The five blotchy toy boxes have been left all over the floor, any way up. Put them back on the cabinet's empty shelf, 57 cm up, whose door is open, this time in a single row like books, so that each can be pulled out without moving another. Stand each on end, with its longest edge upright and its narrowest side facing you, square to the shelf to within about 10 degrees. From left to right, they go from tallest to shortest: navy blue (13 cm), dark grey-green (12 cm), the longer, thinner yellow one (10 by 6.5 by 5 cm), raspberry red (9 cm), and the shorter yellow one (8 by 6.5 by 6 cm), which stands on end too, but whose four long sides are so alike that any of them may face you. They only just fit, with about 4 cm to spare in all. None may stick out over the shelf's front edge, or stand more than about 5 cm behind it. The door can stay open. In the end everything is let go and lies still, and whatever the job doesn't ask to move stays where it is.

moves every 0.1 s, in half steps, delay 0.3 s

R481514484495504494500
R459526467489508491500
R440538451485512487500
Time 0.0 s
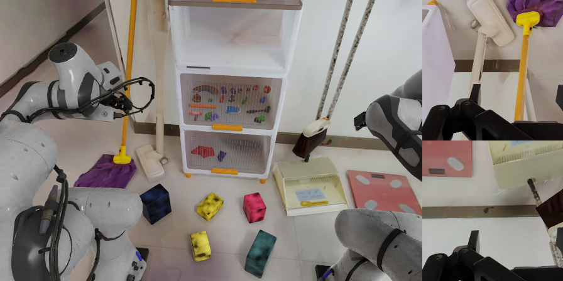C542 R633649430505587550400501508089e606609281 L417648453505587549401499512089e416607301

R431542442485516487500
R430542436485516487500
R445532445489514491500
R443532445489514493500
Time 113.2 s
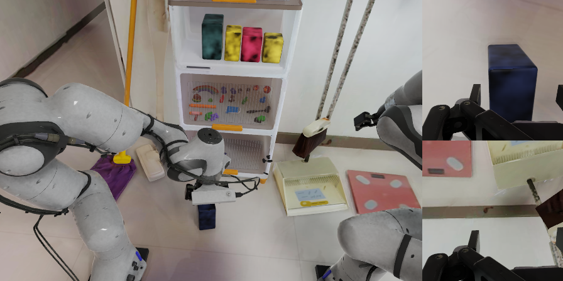C542 R633649430505587550400500508088e631613279 L497713400495599515401497489089e412582350

L514514471558498497500
L516514471558498497500
L515518467556498499500
L517520464554498499500
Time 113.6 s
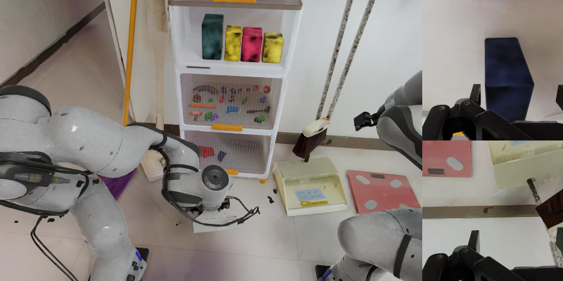C542 R633649430505587550400500508088e631613279 L496716395492590543401496489089e414583341

L525522460552498499500
L532524453548498500500
L536522457530496497500
L540526452522496494500
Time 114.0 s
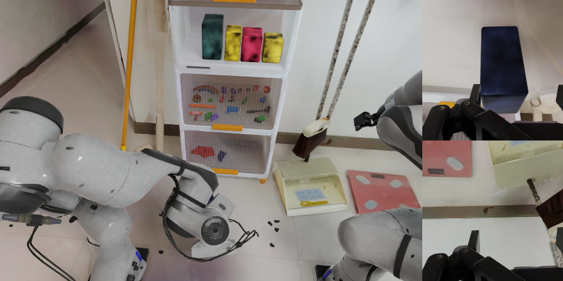C542 R633649430505587550400500508088e631613279 L494718392490571569401497489089e422585335

L538526455517496492500e577526467
L533524459520496494500e550548407
L529516463522500494500e526556379
L524512476530502493500
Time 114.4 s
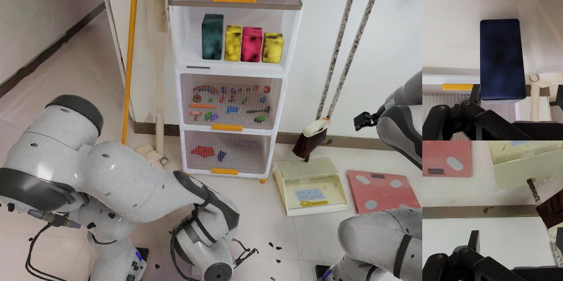C542 R633649430505587550400500508088e631613279 L495721389488558581401496488089e434586335

L525510488534504495500
L527514492534504495500
L528514494532504495500
L529510491524502496500e501576400
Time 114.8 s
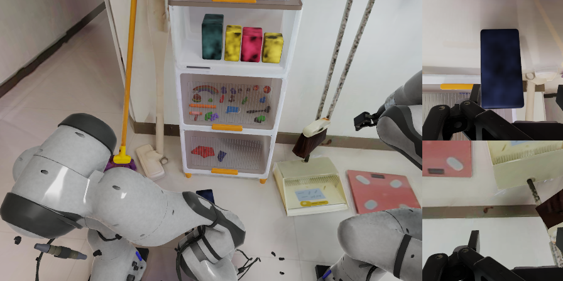C542 R633649430505587550400500508088e631613279 L496724386486550586401496486089e439591325

L527506488516502495500e498556430
L527504486507502493500
L527504482501502494500
L524506476497502494500
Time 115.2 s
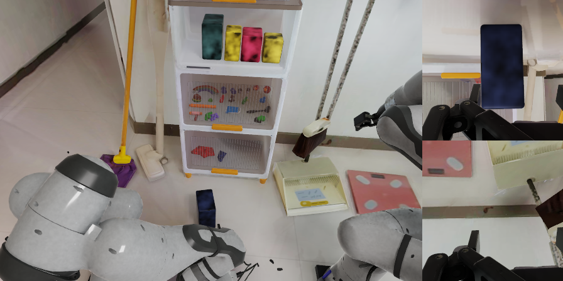C542 R633649430505587550400500508088e631613279 L496725387486538592401497486089e440600312

L522506474495502494500
L518506478
L511504485
L503504492
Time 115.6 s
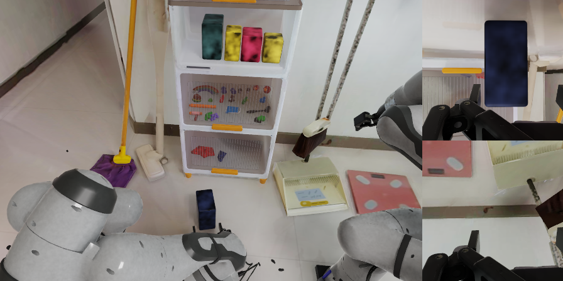C542 R633649430505587550400500508088e631613279 L498725387487536592401499486089e440603308

hold
hold
hold
hold
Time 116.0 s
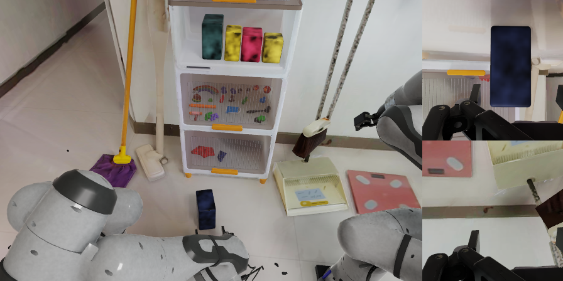C542 R633649430505587550400500508088e631613279 L499726385487538592401500487089e440603308

L495510531
L491520557
L487528581e523544464
L486530596e530556457
L488528593
L489526585
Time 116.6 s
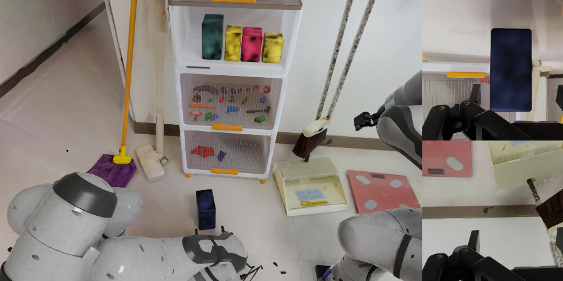C542 R633649430505587550400500508088e631613279 L498728389488538592401500487089e441606306

L492520567
L492516551e522542476
L495512531e513530483
L494508519
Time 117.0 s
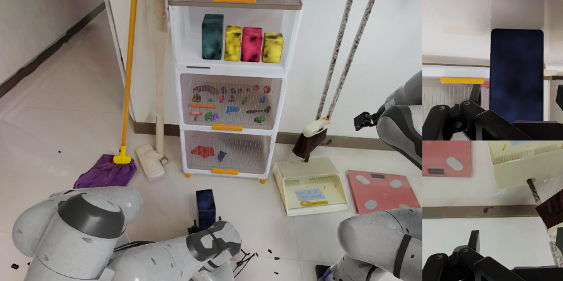C542 R633649430505587550400500508088e631613279 L497732401488538592401501487089e445613301

L495506510500500504460
L492504505498500502460
L492506503498500502460
L492506503498500502460
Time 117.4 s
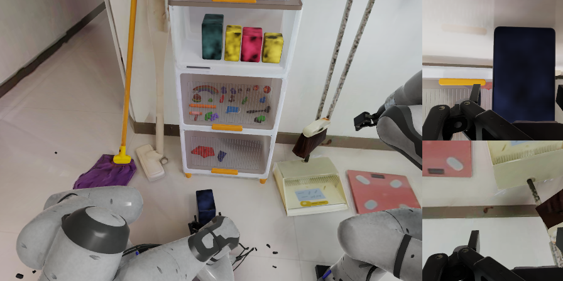C542 R633649430505587550400500508088e631613279 L497733404488537592401501487087e447617298

L492504503498500502460
L492504503498498502460
L492504503498498502460
L492504503498498502460
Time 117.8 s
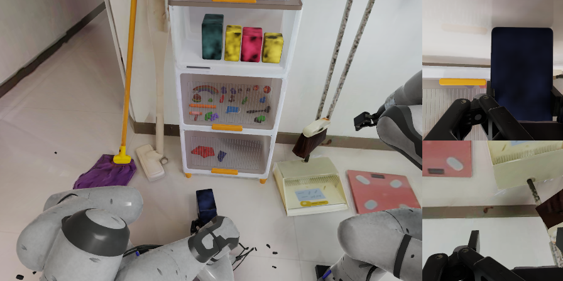C542 R633649430505587550400500508088e631613279 L497733404489537592401501487060e447617298

L492504503
L492504503
L492504503
L492504503
L492478501496500500490
L494452499
L496404500494502497490
L502364496494502495490
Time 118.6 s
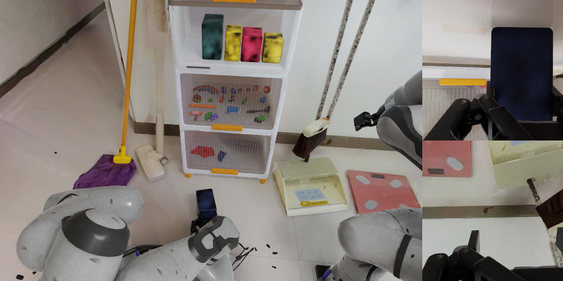C542 R633649430505587550400500508088e631613279 L497733405488537592401500488060e445616298

L498342496492504497490e351392563
L488342495492504499490e337404568
L482346502492504501490
L483346510496506500490
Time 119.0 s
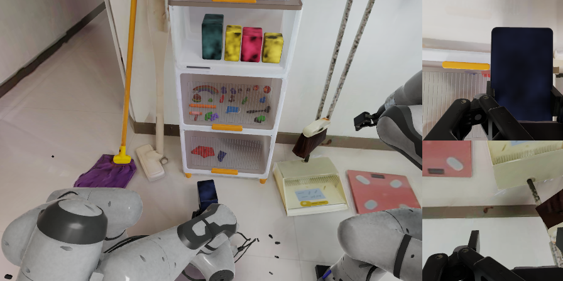C542 R633649430505587550400500508088e631613279 L499716407491538592401503489060e434610301

L485342517498506500490
L488334523502508500490
L487322531508508499490
L483316534510508499490
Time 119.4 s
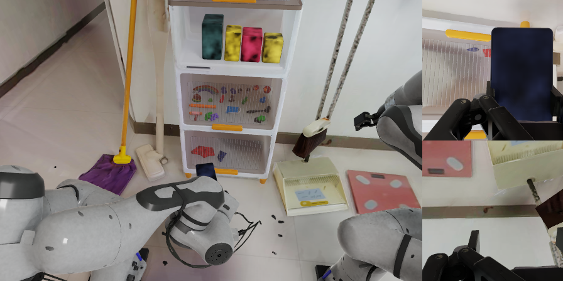C542 R633649430505587550400500508088e631613279 L498695408492545589401503490060e413601308

L482360526512506499490
L478360528512506499490
L475352530512506499490
L469334539510506499490
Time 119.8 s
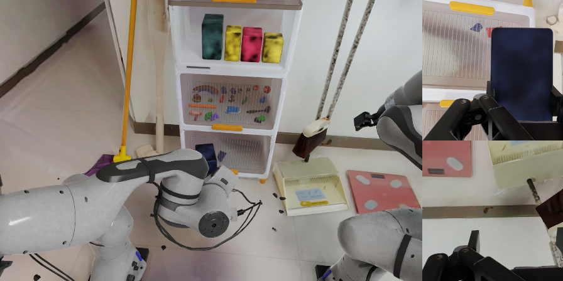C542 R633649430505587550400500508088e631613279 L497674412496547588400504494060e397603310

L465320541510504499490
L472360526510502501490
L470362527510502501490
L467358531510502503490
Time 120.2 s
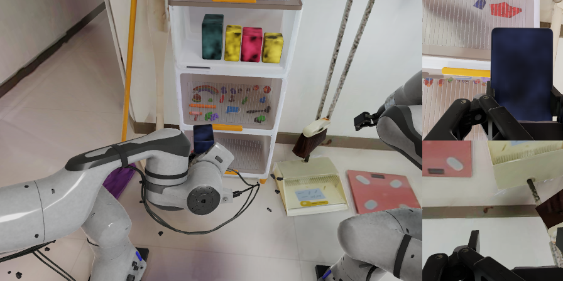C542 R633649430505587550400500508088e631613279 L495655417500546589400504498060e388609309

L459340540508504503490
L454326546508504503490
L463366535508500501490
L459368538508500503490
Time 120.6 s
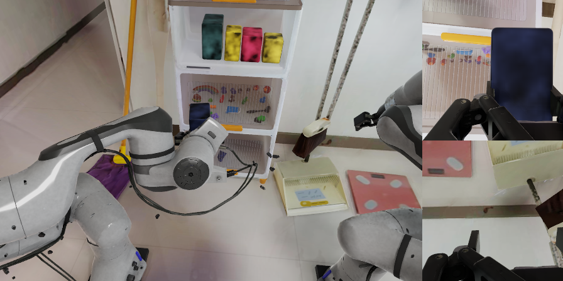C542 R633649430505587550400500508088e631613279 L492637421504544590400504502060e383613309

L457364542508500505490
L453344554508500505490
L447330561508500505490e513476513
L456370550506498505490e515476511
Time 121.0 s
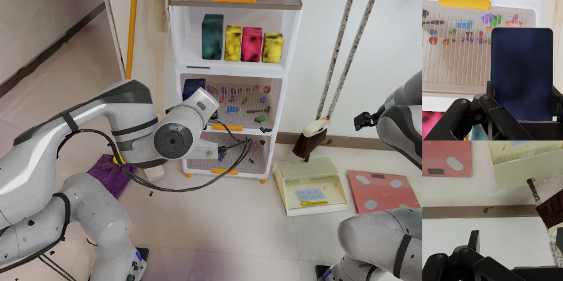C542 R633649430505587550400500508088e631613279 L489619426508542590400504507060e380614310

L465372555508498505490
L473368563509498507490
L483394556506498505490
L490424547504496504490
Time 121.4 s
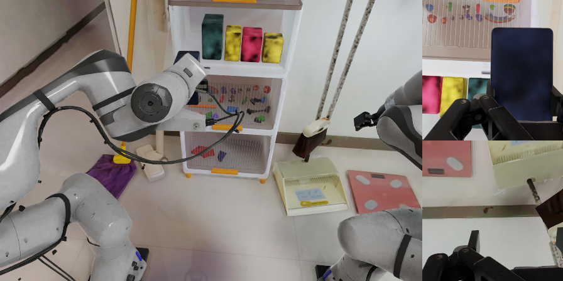C542 R633649430505587550400500508088e631613279 L483600431511540591401503511060e380613311

L495456537
L496472528502494502490
L492476525502494502490
L490476523504494502490
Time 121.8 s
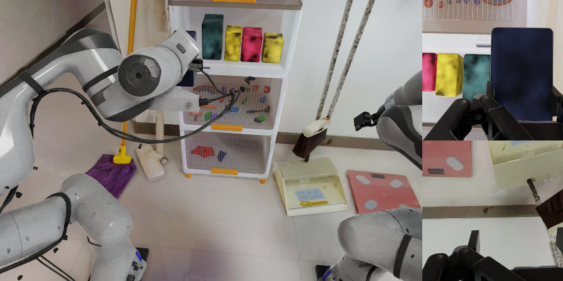C542 R633649430505587550400500508088e631613279 L482590435512538592401501513060e382610313

L490480519502494502490
L493486513
L497494506
hold
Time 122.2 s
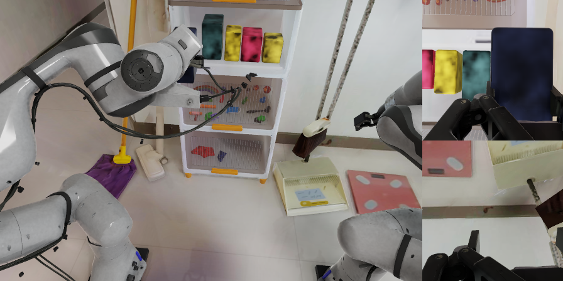C542 R633649430505587550400500508088e631613279 L481588437511537592401500512060e383608314

L498502498
L498504496
L498502496
L500502496
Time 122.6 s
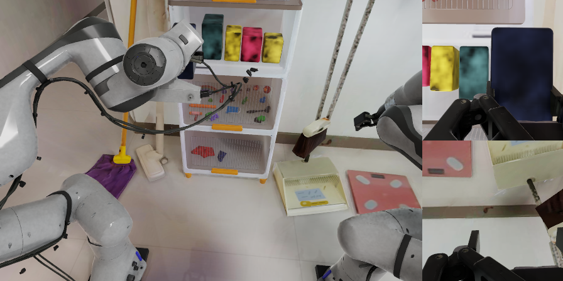C542 R633649430505587550400500508088e631613279 L481587439509538592401499510060e384607315

L500502496
L500502496
L500502496
L500502496
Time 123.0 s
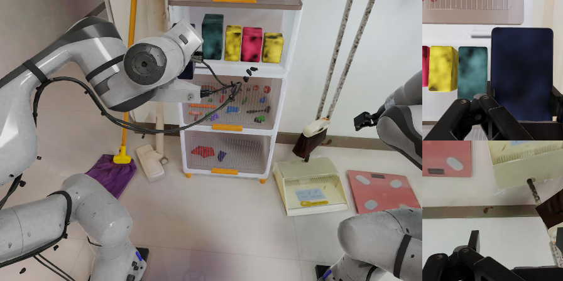C542 R633649430505587550400500508088e631613279 L481587439509538592400499510060e384607315

L500502496
L507496511508502497490
L512490527514502497490
L516492551514502497490
L516500573508502497490
L516508589
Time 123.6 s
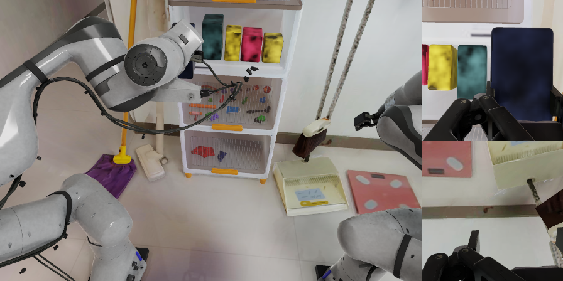C542 R633649430505587550400500508088e631613279 L481585439509535593400500509060e385606315

L514510597
L515506575
L514500567
L515494559
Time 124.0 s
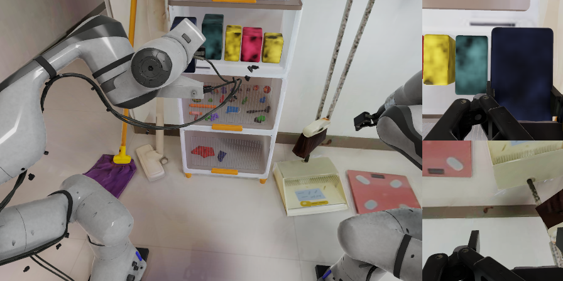C542 R633649430505587550400500508088e631613279 L482586448508531595400500509060e388603316

L513492555
L510494551
L508500543
L507504534
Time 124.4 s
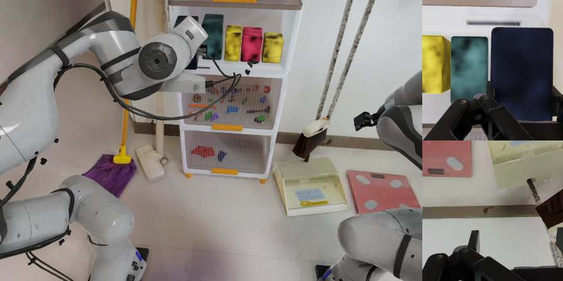C542 R633649430505587550400500508088e631613279 L483587456508532594400500509060e392599319

L504506528
L502508524
L500510524e520494496
L500514524e520496494
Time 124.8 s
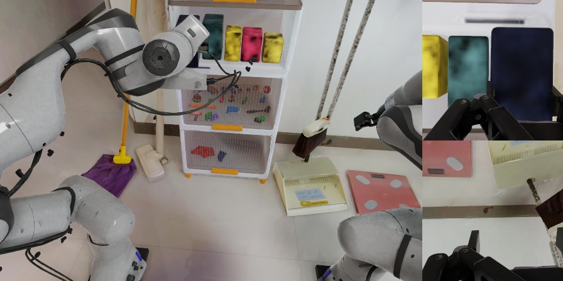C542 R633649430505587550400500508088e631613279 L484588460508532594400500509060e395596321

L500514520
L499512514
L501508510
L501504506
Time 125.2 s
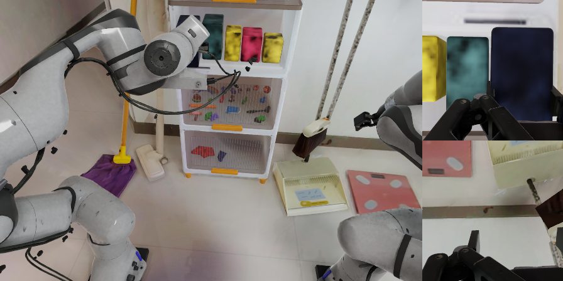C542 R633649430505587550400500508088e631613279 L484589462508532594400500509060e396596321

L501504506
L501504506
L499504506
L498504504
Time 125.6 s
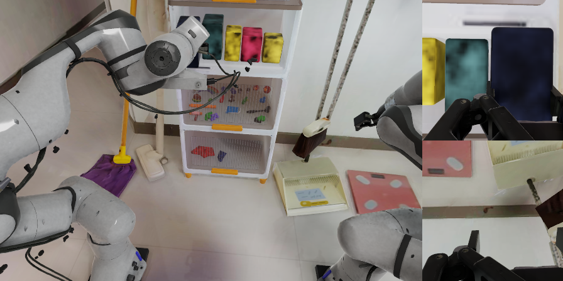C542 R633649430505587550400500508088e631613279 L484590462509532594400500509060e397595321

hold
hold
hold
hold
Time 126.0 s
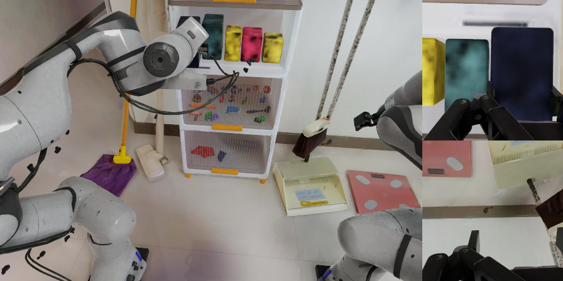C542 R633649430505587550400500508088e631613279 L484591463510532594400500510060e398595321

L498500498500500500524
L498500498500500502524
L496512472500500502524
L493524444500500502517
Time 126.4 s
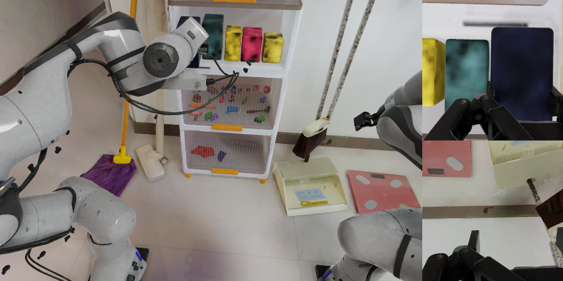C542 R633649430505587550400500508088e631613279 L484591463510532594401501510060e398596320

L492534428500500502507
L490548433
L487558443
L487550463494498501460
